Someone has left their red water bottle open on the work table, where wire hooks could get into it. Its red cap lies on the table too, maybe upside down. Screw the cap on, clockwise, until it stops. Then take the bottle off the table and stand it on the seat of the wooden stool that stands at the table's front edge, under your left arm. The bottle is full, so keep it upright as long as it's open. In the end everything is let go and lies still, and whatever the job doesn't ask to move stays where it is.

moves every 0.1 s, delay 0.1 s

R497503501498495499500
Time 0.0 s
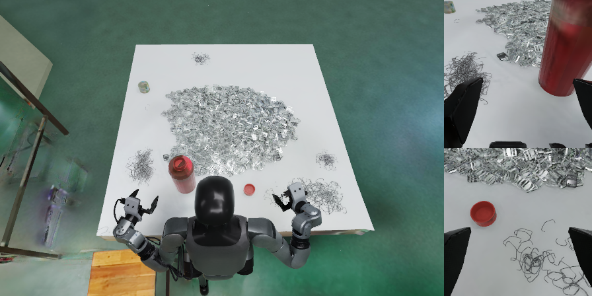C561 R569738336464560572591505542082e574733273 L433738333531526591595500467082e451747269

R494505502495491497500
R488510505490481493500
R483515507487473490500
R481518507485469488500e524465515
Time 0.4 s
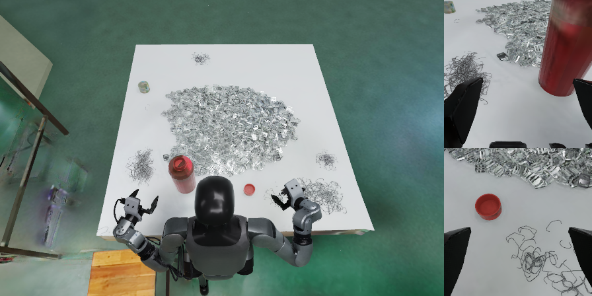C561 R567740337458567561584503555082e577729275 L433738333531526591595500467082e451747269

R480519507486469487500e522462520
R479518507488468487500
R479518508489468486500
R481519508491468484500
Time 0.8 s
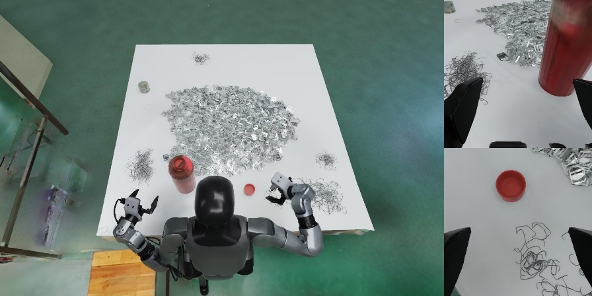C561 R560746339453583530556501583082e584716284 L433738333531526591595500467082e451747269

R482520507491469483500
R483521506493469482500e499466540
R484522504493470481500e495479541
R485526501494470481500
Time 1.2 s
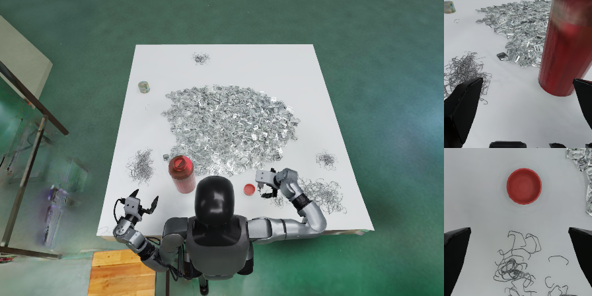C561 R552750344466594509518497598082e585707299 L433738333531526591595500467082e451747269

R487528501495470480500
R490526502498469478500
R490521506502469477500
R490517509505470479500e484502530
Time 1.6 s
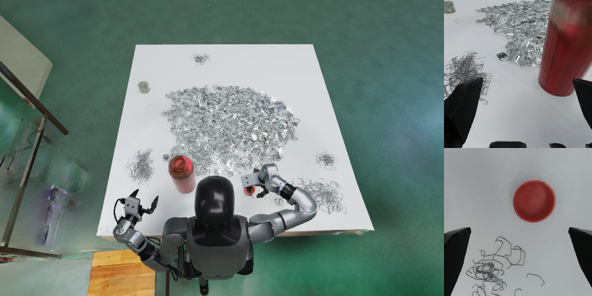C561 R545759345487599497479500598082e581709313 L433738333531526591595500467082e451747269

R491514510507472481500e484498527
R494511507506479486500
R495508505505485491500
R498502506504493495500
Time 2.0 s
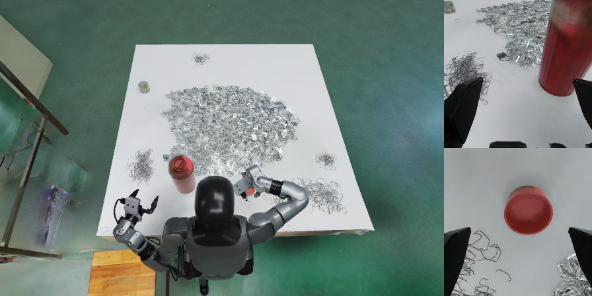C561 R542764347507600501450502587082e575710321 L433738333531526591595500467082e451747269

R498497507504496498500e498494504
R499496506503499500500e499493503
R499496504
R498497503
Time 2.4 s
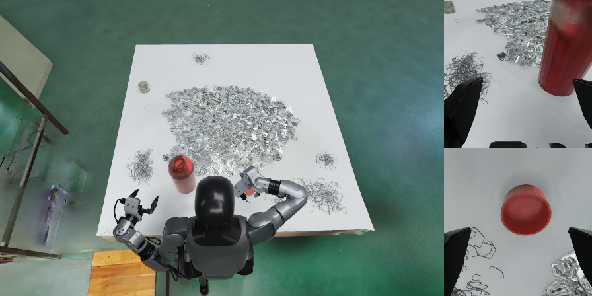C561 R542765348510599503446502584082e574709322 L433738333531526591595500467082e451747269

R498495505
R498495506503499500500
R498495506503499500500
R498495505503499500500
R498495506503499501500
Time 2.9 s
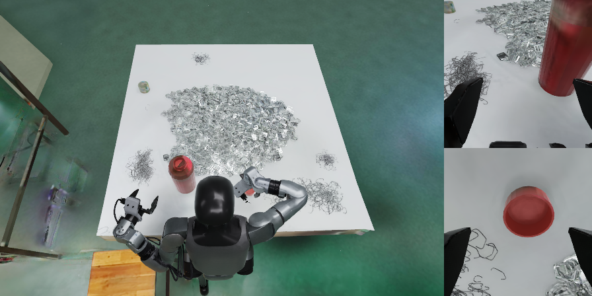C561 R542765347510599503446503584082e574709322 L433738333531526591595500467082e451747269

R497495506503499501500
R498495506503500500500
R498495506503500500500
R498499507503500500500
R498502508503499501500
R499511510503499501500
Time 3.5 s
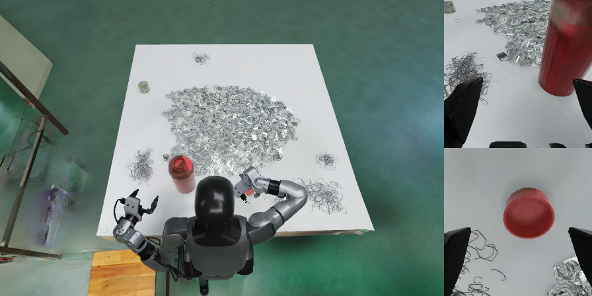C561 R542766347510599503446503584082e574710323 L433738333531526591595500467082e451747269

R499517510503499500500 Le498493489
R499519511503499500500e494502507 Le497491487
R500518511504500500500e494501507 L502499500
R500514508 L502497502
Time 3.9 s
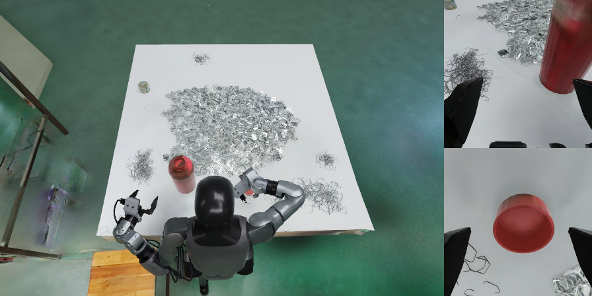C561 R542772349510599504446502584082e573712323 L433739333530528591595500468082e451746266

R499509506 L501498501
R499502506502499500460
R498498506502499500460 Le499495494
R497497506502499500460 Le499496494
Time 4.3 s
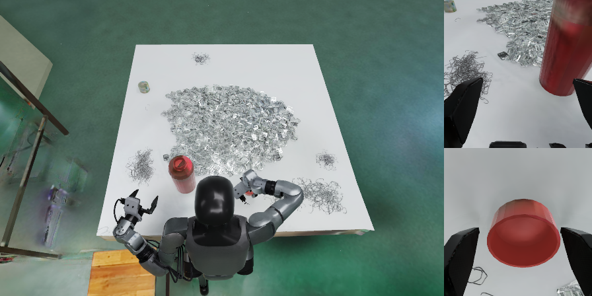C561 R542777349510599503447503585061e572713324 L433738333531527591595500468082e451745266

R497497506502499501460
R498496506503499501460
R498496505503499501460
R498496505
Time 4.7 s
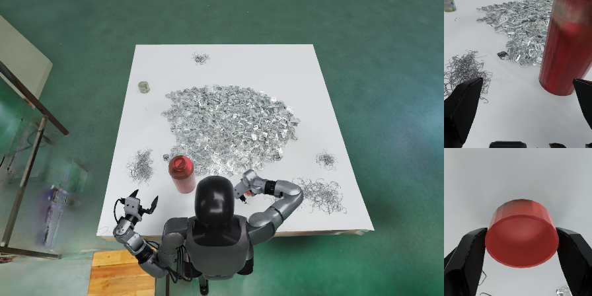C561 R542777349510599503446503584054e572713324 L433738333531527591595500468082e450744265

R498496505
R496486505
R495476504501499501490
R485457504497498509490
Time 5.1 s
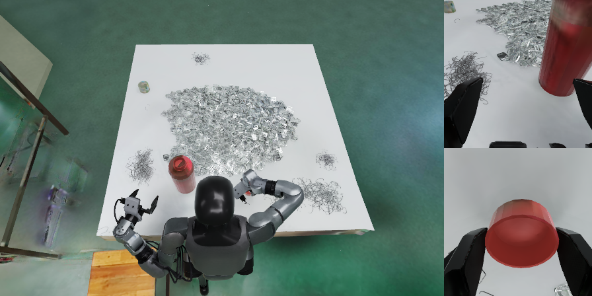C561 R542775350510599504445502584054e572712324 L433738333531527591595500467082e450744265

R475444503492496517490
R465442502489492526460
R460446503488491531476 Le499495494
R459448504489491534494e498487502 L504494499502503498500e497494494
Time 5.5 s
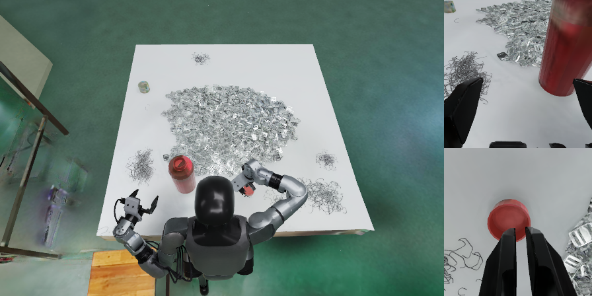C561 R534759349491599492441501581003e574705324 L433738333531527591595500468082e450744265

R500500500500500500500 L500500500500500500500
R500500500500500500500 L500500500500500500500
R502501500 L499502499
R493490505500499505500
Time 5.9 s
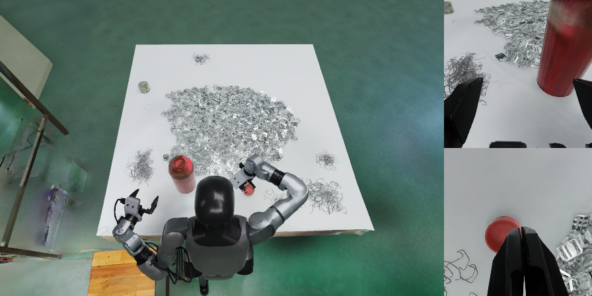C561 R531755348481597485439500579000e574703324 L434738333532526591594500466082e450743263

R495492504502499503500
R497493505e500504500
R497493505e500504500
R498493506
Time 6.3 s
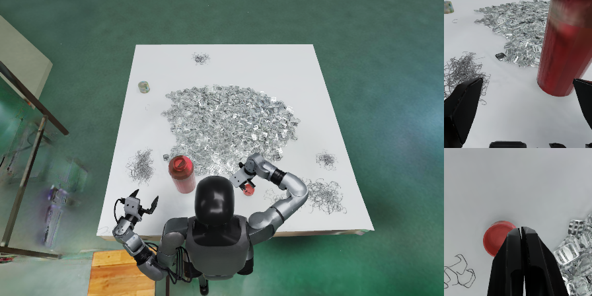C561 R529754348478596483439500579000e574704324 L434738333532526591594500466082e450743263

R498493506503500500500
R498495505
R498495505
R498495505
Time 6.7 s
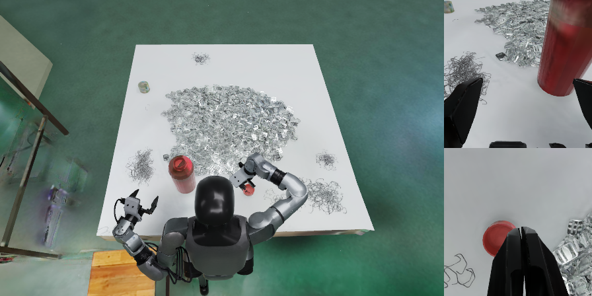C561 R529754348478596483439500579000e574704324 L434738333532527591594500467082e450743263

R498494505
R501497505504501498540
R504500505506502495540
R511507504510503489540
R517512505513504484540
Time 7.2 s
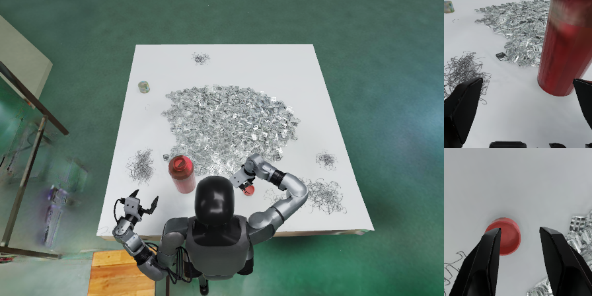C561 R531755348482597486440500580038e574704324 L433738333532527591594500467082e450743263

R519515505514504482537e499492501
R519517505514505483522e497494504
R516519504510504487507
R512521504507503490500
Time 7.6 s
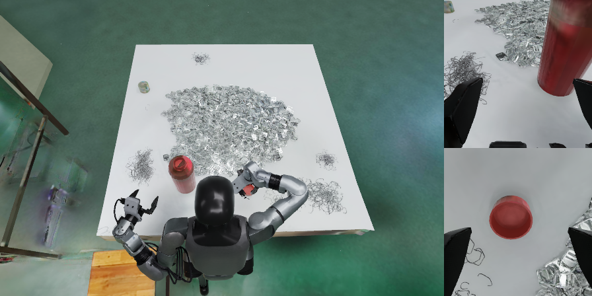C561 R537761349501600501443500582081e573703324 L433738333532527591594500467082e450743263

R506519506505501495500
R505519506504501497500
R503514506503500499500
R501509506503500499500
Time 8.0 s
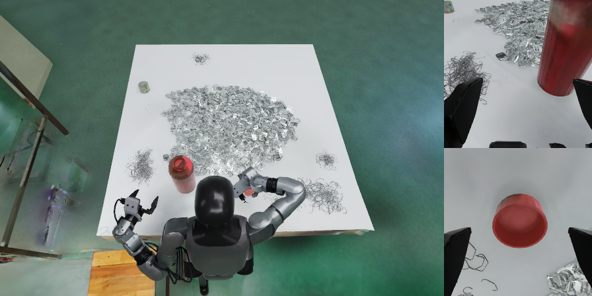C561 R540769348507600504445501583081e572706325 L433738333532527591594500467082e450743263

R500502506503500500500
R499499505
R500497506
R500497505
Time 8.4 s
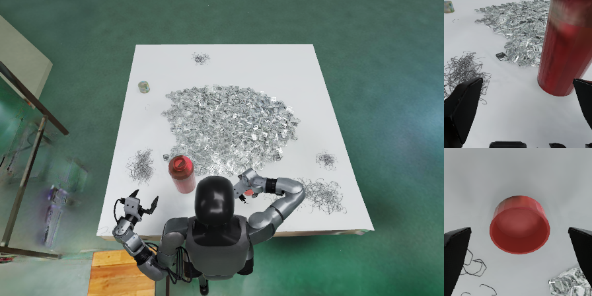C561 R540771349507600505445500583081e572708325 L433738333532527591594500467082e450743263

R500497505
R500497505
R499497505
R500497505
R500497505
R499497505
R500497505
R500497505
R499497505
R500501505
R500504505
R500508506
R500510506
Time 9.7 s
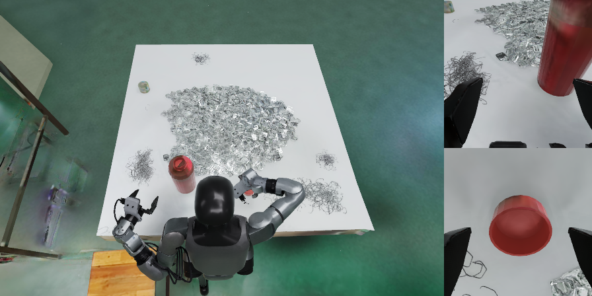C561 R540773349508600505446500584081e572708325 L433738333532527591594500467082e450743263

R500508506
R500505506
R499501506
R499499505
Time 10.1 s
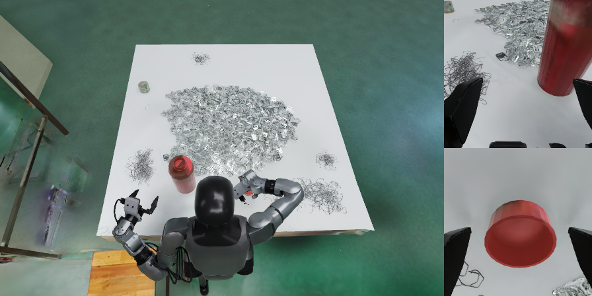C561 R541776349508600505446500584081e572710325 L433738333532527591594500467082e450743263

R499498504502499500460
R499498504502499500460
R499497504502499500460
R498497504502499500460
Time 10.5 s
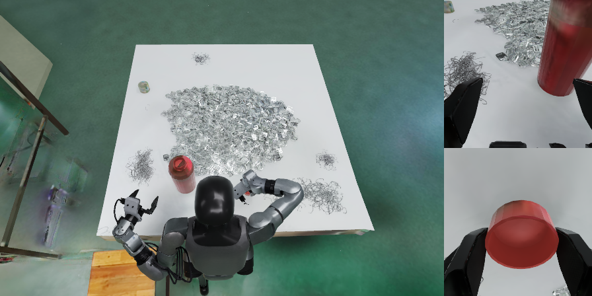C561 R541777350508600505446500584052e572710325 L433738333532527591594500467082e450743263

R498497504502499500460
R499497504502499500460
R498497504
R498497504
R499497504
R498497504
R498497504
R499497504
R498497504
R498497504
R499497505
R499497505
R499497505
R499497505
R499497504
R499498504
R499498504
R498492503
R498487503
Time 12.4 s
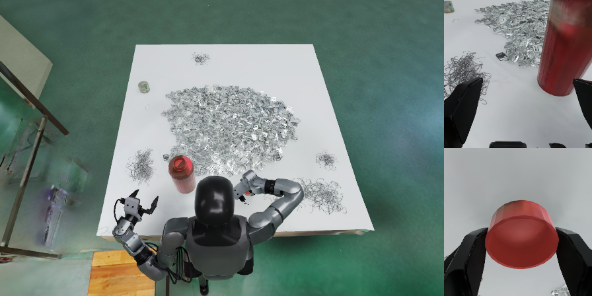C561 R541776350508600506445499583052e572710325 L433738333532527591594500467082e450743263

R495474502500499501490
R492464502500500503490
R486458501497498508490
R481458500494496512490
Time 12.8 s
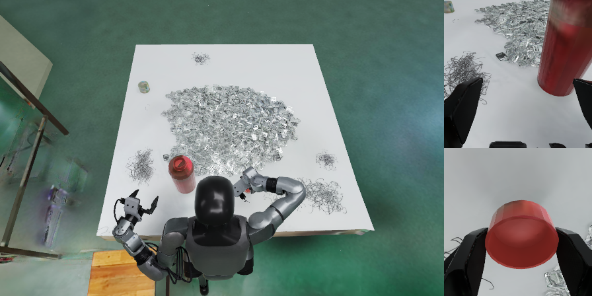C561 R540768350506600506445499583052e572706325 L433738333532527591594500467082e450743263

R471455501490493521490
R464453503488492528490
R460450504488492534490 L504493499502503498500
R459447505489492536490 L507487498504506496500
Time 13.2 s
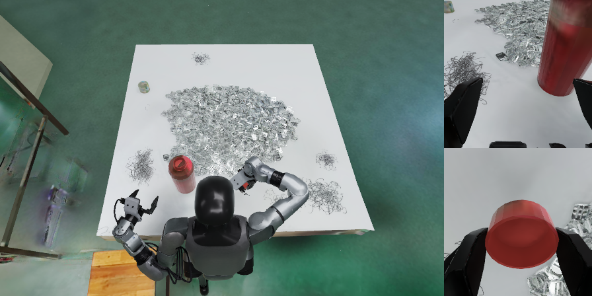C561 R531754349483598491439497580052e574701324 L433738333532526591594500467082e449742263

R458446505492492537490 L515473496509513491500e490493499
R459446504494492538490 L520463495512518487500e486491501
R460446504496493539490 L524456493513521484500
R461444505498494539490e493503507 L525454492513522483500
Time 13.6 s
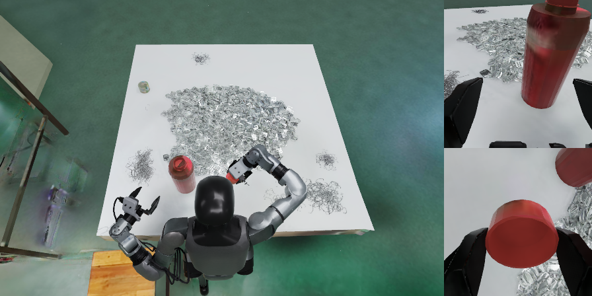C561 R517738350446581475437481575052e572703325 L439728332548514587588496452082e446740263

R462443505500496539490e493504507 L525454492511522481500
R463444505501498539490 L524454493510522480500
R463445504502499540490 L526454496509521478500
R464443505504500540490 L527454500508519476500
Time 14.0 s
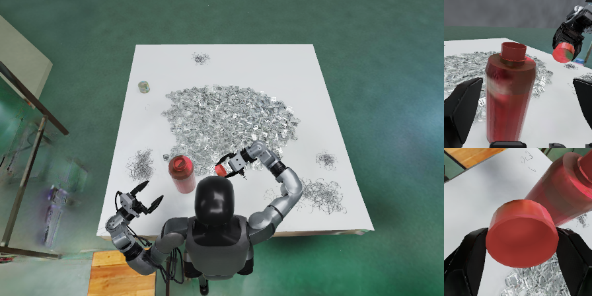C561 R503722350418549470447458574052e569706328 L448712330570490571570488430082e440739268

R465442505506502540490 L529456508507515474500
R467442505506503539490 L531459514506513473500e498510527
R469443504507505539490 L533463521506508474500e505515529
R470443504508506538490 L534465526507504474500
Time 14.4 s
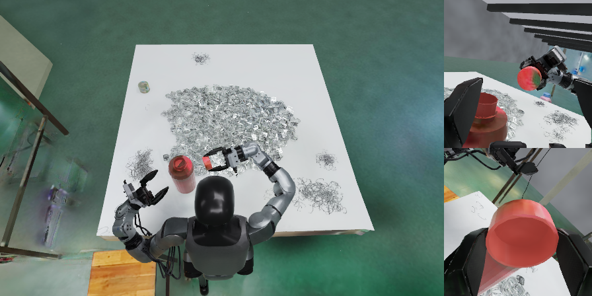C561 R490705352404508473474438574052e564712331 L457697334572462558554479418082e438742278

R471445504509509537490 L532469528507501476500
R472446504509510536490 L530474529506501478500
R475450504509511534490e462518510 L522482522504501485500
R477454504509511531490e458515508 L516490517502500491500
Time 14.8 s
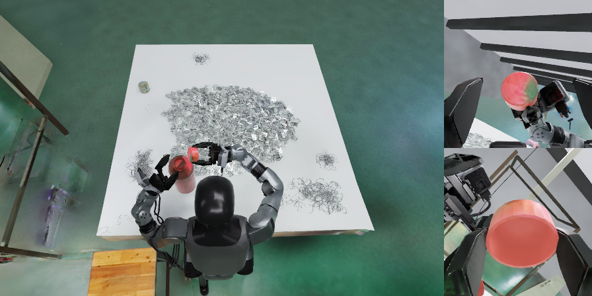C561 R477688353407467482511430571052e555718334 L466686344558437551546473415082e444749291

R485463504508509524490 L510496509501500497500
R492474504506508516490 L506498504
R498484501504504508490 L504498501
R500490498502501504490 L503498500
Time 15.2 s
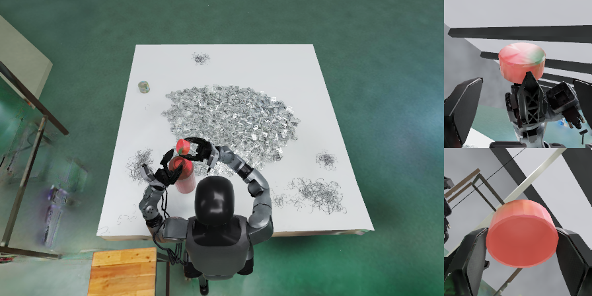C561 R471678354417445488536432564052e544722335 L469685347554433551545472416082e447751296

R501492497 L503498499
R501492497 L503498499
R501492497 L503498499
R501492497 L503498499
R501492497 L503498499
R501492497 L502498499
R501492497 L502498499
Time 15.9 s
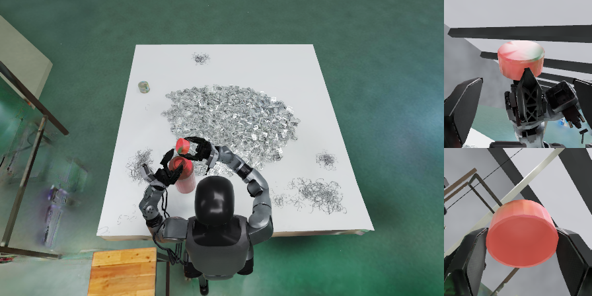C561 R471678354418444489537432564052e543722336 L469685347554433551546472416082e447751296

R501495497 L502498499
R501496498 L502498500
R500498498 L502498500
R500498498 L502498500
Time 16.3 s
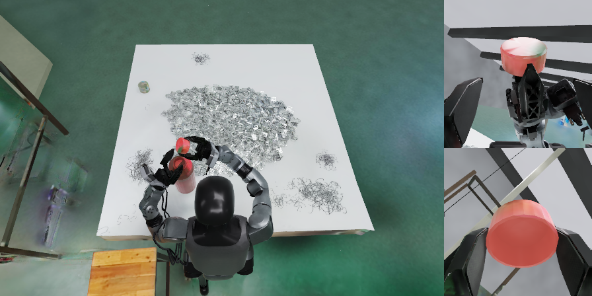C561 R471676354418444488538432563052e543722336 L469685347554433551545472415082e447751296

R500498498 L502499500
R500498498 L502499500
R500498499 L502499500
R500498499 L502498500
L502498500
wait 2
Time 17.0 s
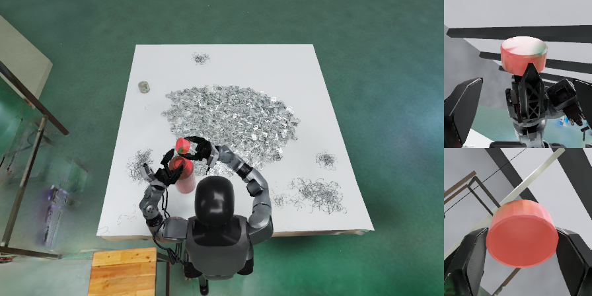C561 R471676354419443488538432563052e543722336 L469684347554433551545472415082e447751296

hold
hold
hold
hold
